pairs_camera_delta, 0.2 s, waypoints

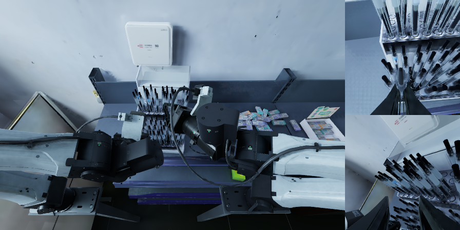R -3 -22 438, -56 -51 65, 71 12 70, 39. L -109 60 498, 7 -33 94, 99 11 -4, 8. Camera 576, 0 -61 -79

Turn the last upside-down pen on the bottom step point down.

R: rotation rx=+0.0 ry=-0.1 rz=-0.1 grip=+1 | L: position x=+8 y=+0 z=-31 rotation rx=-1.6 ry=+2.7 rz=-2.7 grip=-4
